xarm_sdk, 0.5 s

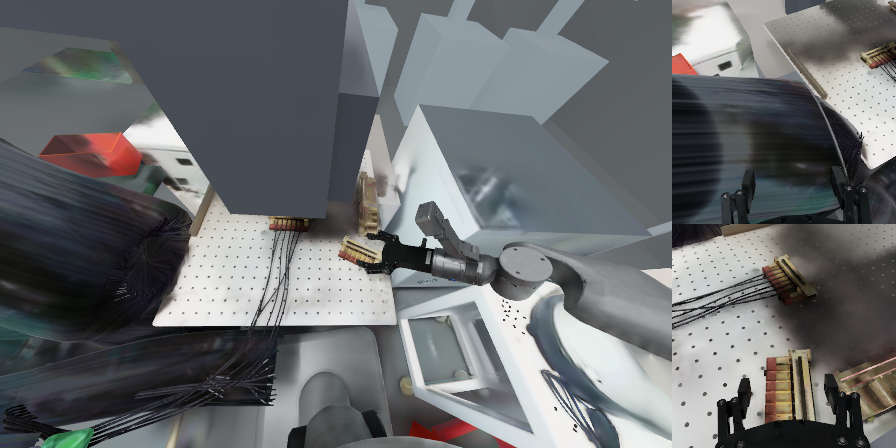R 340 -101 55, 43 77 -48, 87 -49 0, 69. L 257 528 231, 71 -39 -58, -49 -87 -1, 70. Camera 175 37 453, 51 -14 -85, -10 -99 11
right.set_servo_cartesian([339.6, -100.7, 54.8, -180.0, -61.6, 60.8])
right.set_gripper_position(834)
left.set_servo_cartesian([256.5, 528.5, 230.7, -178.9, -54.2, -30.4])
left.set_gripper_position(850)

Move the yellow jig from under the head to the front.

right.set_servo_cartesian([347.9, -93.0, 70.4, -179.5, -62.0, 61.8])
right.set_gripper_position(845)
